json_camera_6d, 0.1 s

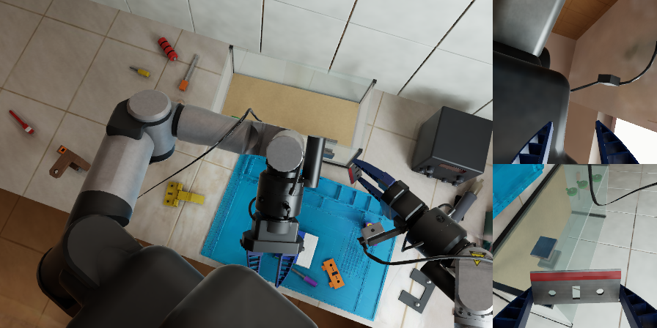R 248 15 908, -60 -60 53, -30 -44 -84, 76. L 42 238 844, -12 97 22, 97 7 22, 40. Camera 1055, 0 -27 -96
{"right": {"position": [0.248, 0.015, 0.908], "rotation": [-0.738, 0.669, -0.086, -0.304, -0.445, -0.842], "gripper": 0.076}, "left": {"position": [0.042, 0.238, 0.844], "rotation": [-0.200, -0.238, 0.950, 0.973, 0.068, 0.222], "gripper": 0.040}}

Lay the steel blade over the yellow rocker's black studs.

{"right": {"position": [0.248, 0.015, 0.908], "rotation": [-0.738, 0.669, -0.087, -0.304, -0.444, -0.843], "gripper": 0.035}, "left": {"position": [0.025, 0.243, 0.864], "rotation": [-0.323, -0.429, 0.843, 0.908, 0.109, 0.404], "gripper": 0.039}}
